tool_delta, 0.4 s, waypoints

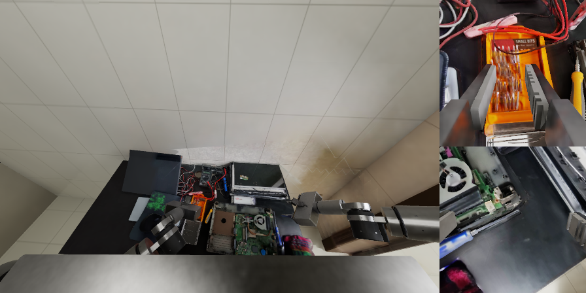R 347 718 289, -44 84 32, 59 0 81, 78. L -142 745 322, 17 79 59, 97 -3 -23, 21. Base. Camera 841, 1 70 72, 100 -1 0

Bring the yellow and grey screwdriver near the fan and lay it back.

R500500500500500500501 L475590509494494504499 B500500500
